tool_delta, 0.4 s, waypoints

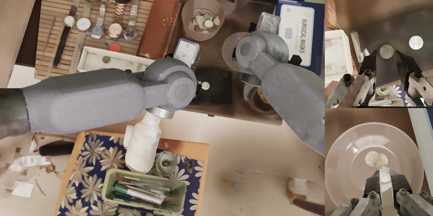R 229 935 434, 12 91 40, 96 0 -29, 15. L 60 901 351, 16 91 38, 93 0 -38, 25. Camera 950, 0 95 30, 100 0 0

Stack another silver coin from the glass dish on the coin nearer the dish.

R491484455501500497485 L500433481498500506501
